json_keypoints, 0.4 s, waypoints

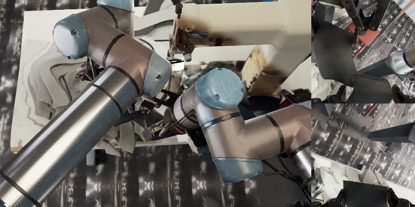R 299 5 250, 5 33 -94, -43 86 28, 71. L 340 116 258, -55 8 -83, -53 73 42, 79. Camera 77 29 1011, 37 -2 -93, -4 -100 0
{"right": {"points": [293.7, -34.3, 363.3, 319.0, -33.6, 237.6, 279.9, 44.2, 262.9]}, "left": {"points": [405.8, 106.7, 358.4, 313.9, 152.3, 279.0, 366.4, 79.9, 237.7]}}

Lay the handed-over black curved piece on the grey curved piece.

{"right": {"points": [293.7, -34.3, 363.3, 322.2, -40.0, 235.5, 276.7, 50.7, 265.0]}, "left": {"points": [405.6, 106.6, 358.4, 319.3, 144.6, 274.7, 360.4, 87.9, 242.2]}}
